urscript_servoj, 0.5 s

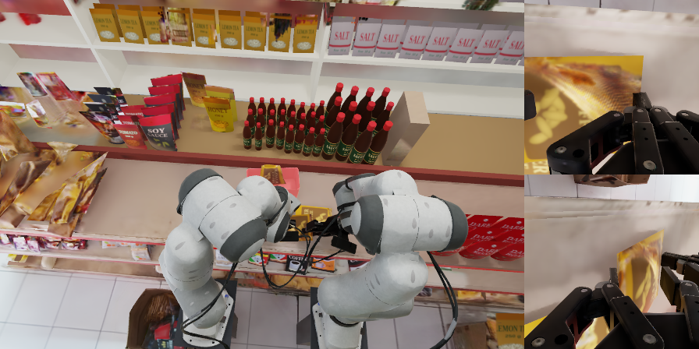R joints 3 2 -4 -166 75 136 -72, 280 -125 43, -1 68 -74, -2 73 68, 46. L joints -50 10 4 -159 -31 172 -17, 293 -14 16, 1 -8 -100, -5 100 -9, 1. Camera -153 39 1250, 50 3 -87, 7 -100 1
servoj([0.0557, 0.0429, -0.0710, -2.8927, 1.3123, 2.3669, -1.2549]) # right
rq_move(121) # right
servoj([-0.8669, 0.1815, 0.0710, -2.7702, -0.5456, 2.9959, -0.2914]) # left
rq_move(252) # left

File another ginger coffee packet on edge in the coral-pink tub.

servoj([0.0410, -0.0265, -0.0864, -2.9117, 1.2603, 2.2963, -1.2145]) # right
rq_move(171) # right
servoj([-0.8678, 0.1783, 0.0757, -2.7746, -0.5418, 2.9934, -0.2914]) # left
